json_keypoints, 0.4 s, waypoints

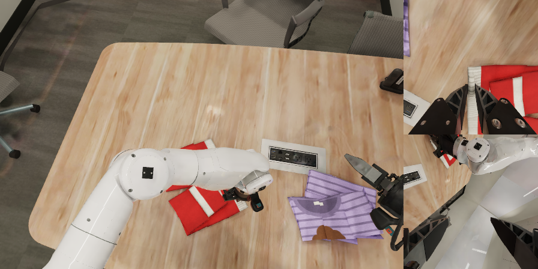R 425 -337 422, 63 73 -25, -29 52 81, 82. L 400 -123 59, 0 -1 -100, -59 81 -1, 11. Camera 90 -53 1054, 45 10 -89, 21 -98 0
{"right": {"points": [349.1, -425.4, 451.6, 439.6, -363.8, 380.7, 410.3, -310.8, 463.0]}, "left": {"points": [399.1, -122.1, 179.1, 390.3, -110.0, 59.0, 408.9, -135.4, 59.2]}}

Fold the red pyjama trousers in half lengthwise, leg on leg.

{"right": {"points": [349.7, -425.4, 451.7, 440.1, -363.6, 380.7, 410.8, -310.7, 463.1]}, "left": {"points": [395.6, -117.4, 200.4, 390.0, -109.6, 80.3, 402.0, -125.6, 80.4]}}
